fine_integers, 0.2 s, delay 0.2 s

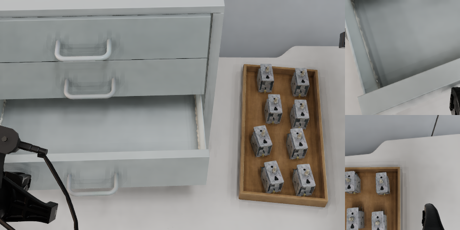R 541 -321 200, 62 -7 -78, -11 -99 0, 41. L 353 185 148, 65 -22 -73, -31 -95 1, 2. Camera -1 -3 765, 60 -1 -80, -1 -100 1
54102,-32075,19994,29269,-1556,10298,4144,35257,18467,14825,27738,-4392,10959,196

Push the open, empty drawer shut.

54102,-32078,19970,29271,-1557,10292,4172,41267,18534,15103,26872,-3624,13122,132
